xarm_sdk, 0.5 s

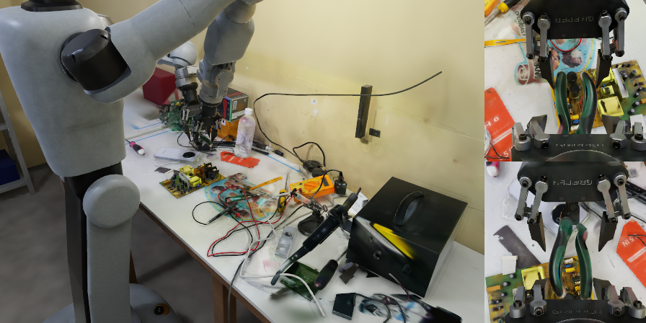R 381 39 131, 2 33 -95, 98 -20 -5, 55. L 392 82 127, -10 -47 -88, -98 20 1, 71. Camera -217 -922 684, 54 68 -49, 78 -62 0
right.set_servo_cartesian([381.4, 39.2, 131.5, -177.0, -18.9, 77.5])
right.set_gripper_position(462)
left.set_servo_cartesian([391.6, 82.1, 127.1, 179.6, -28.9, -101.3])
left.set_gripper_position(595)

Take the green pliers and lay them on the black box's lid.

right.set_servo_cartesian([381.9, 39.1, 131.5, -177.1, -18.9, 77.5])
right.set_gripper_position(119)
left.set_servo_cartesian([391.1, 81.9, 125.3, 179.6, -28.9, -101.7])
left.set_gripper_position(164)
